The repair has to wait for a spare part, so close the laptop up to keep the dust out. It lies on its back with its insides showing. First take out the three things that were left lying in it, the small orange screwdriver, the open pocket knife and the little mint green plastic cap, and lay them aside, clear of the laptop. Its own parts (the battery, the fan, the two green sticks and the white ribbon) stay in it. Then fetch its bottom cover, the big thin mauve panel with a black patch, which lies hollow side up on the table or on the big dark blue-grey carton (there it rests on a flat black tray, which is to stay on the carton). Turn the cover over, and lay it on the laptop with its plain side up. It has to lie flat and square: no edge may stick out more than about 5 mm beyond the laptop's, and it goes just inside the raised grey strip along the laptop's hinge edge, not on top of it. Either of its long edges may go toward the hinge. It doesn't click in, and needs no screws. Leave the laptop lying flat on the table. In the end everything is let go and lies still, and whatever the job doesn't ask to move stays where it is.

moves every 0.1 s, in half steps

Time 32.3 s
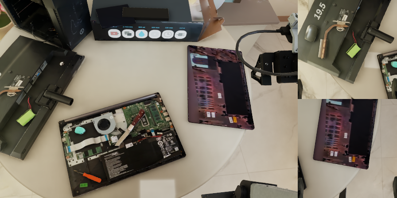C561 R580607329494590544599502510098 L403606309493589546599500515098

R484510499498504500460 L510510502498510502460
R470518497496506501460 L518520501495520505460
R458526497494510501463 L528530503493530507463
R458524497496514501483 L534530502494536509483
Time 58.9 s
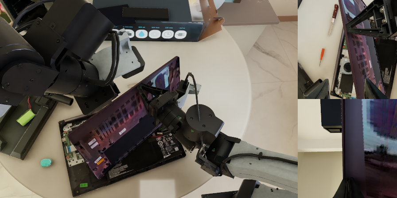C561 R499619325432503573502600498003 L485600310529587540554520418039

R515386486541532535498 L505494507
R520390491535526530498 L502496502
R527394498530520527498
R528400503526516527498
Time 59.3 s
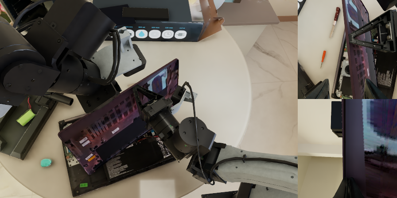C561 R497617322439493579498600507003 L486600311530586542555521419039

R528402503522512526498 L498498498
R526404500522510526498 L498496498
R524404500522508526498 L498496498
R524404500522508526498 L498496498
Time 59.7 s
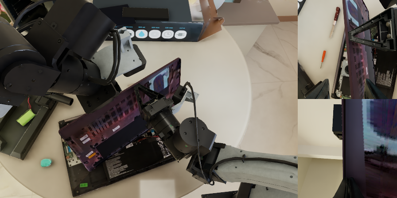C561 R498616323441492580499600509003 L486600311530586542555521419039

R521408497520506526498 L498496498
R519414497516504525498
R513424496512502526498
R509438497510500524498
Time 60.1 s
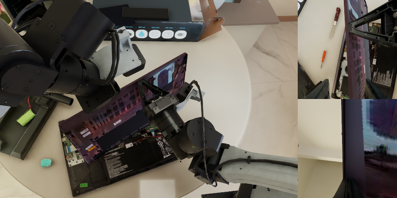C561 R500609323444484581495599516003 L486600311530586542555521419039

R502456498507498517498
R500476498502498511498
R496492497
hold
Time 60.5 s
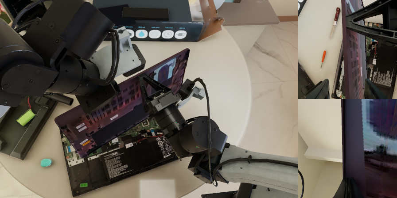C561 R500605323445479581489598518003 L486600311530586542555521419039

hold
hold
hold
L500504502494498497490
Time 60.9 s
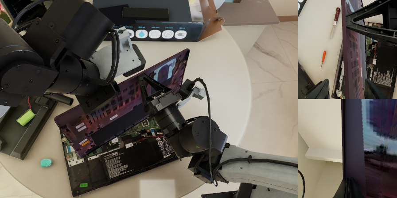C561 R500605323445479581488598518003 L486600311530586542554521419037

L503508505491498494490
L509518510478496486495
L513530516465496480500
L521544522459494477500
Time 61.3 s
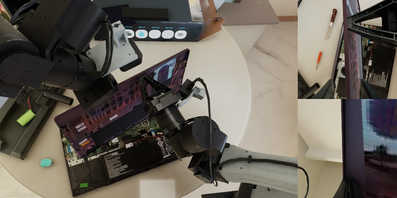C561 R500605323445479581488598517003 L486599312534586538556514418030

L527556519459496479500
L533556510468498484500
L531552507478500488500
L529546509485498491500
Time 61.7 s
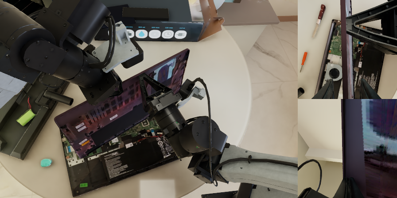C561 R500605323445479581488598517003 L488606314540588526557498418030

L526542515491498494500
L520528514493496495500
L516520513495496495500
L512516510494496497500
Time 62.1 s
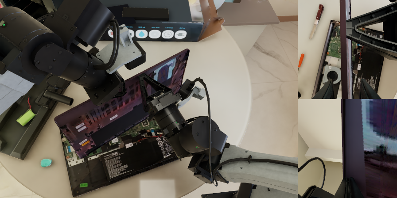C561 R500605323445479581488598517003 L490608315541588525558497418030

L511518508492498497500
L509520508492498499500
L509520508492498499500
L509520506494498499500
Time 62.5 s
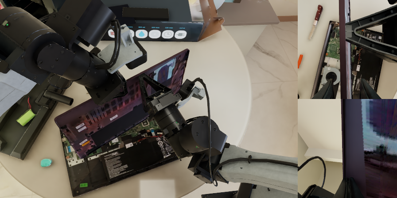C561 R500605323445479581488598517003 L491609315542588524558495418030

L506516503
L502508500
hold
hold
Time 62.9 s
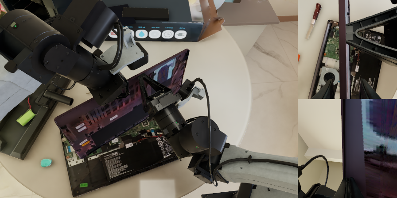C561 R500605323445479581488598517003 L491611315542588523558494419030

hold
hold
L500500500500500500470
L500500500500500500470
L500500500500500500489
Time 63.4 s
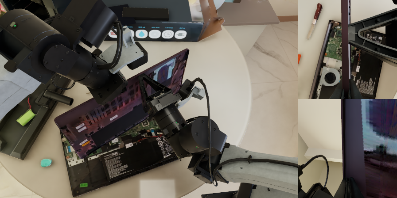C561 R500605323445479581488598517003 L491611316541588524559494419006

L500500498498500500495
L500500498498500500495
L500500498498500500495
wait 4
R502500500500500500516
R500500500500500500516
R500500500500500500513
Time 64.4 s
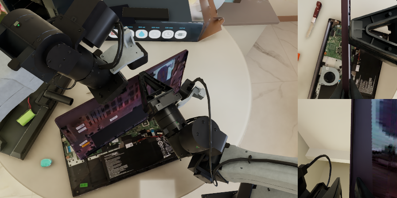C561 R500604323445478581487598517018 L491612316541588523559493420006

R500504500 L500492498
L498492498
L498492498
R505506493 L498492500
R511508484 L500492500
R527516462 L500492500
R544526443 L500496502
